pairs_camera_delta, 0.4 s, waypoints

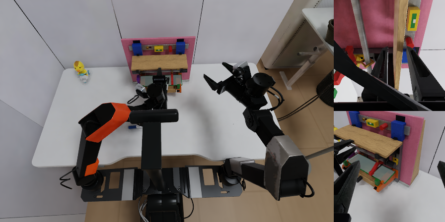R 185 -155 661, -58 -69 44, 81 -51 28, 97. L -32 -176 769, -3 -88 47, -2 -47 -88, 24. Camera 806, -1 -49 -87

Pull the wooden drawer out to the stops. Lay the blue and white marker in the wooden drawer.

R: position x=+0 y=+0 z=+0 rotation rx=+0.0 ry=+0.0 rz=-0.1 grip=+1 | L: position x=+3 y=+17 z=-12 rotation rx=+0.0 ry=+0.0 rz=+0.2 grip=+1
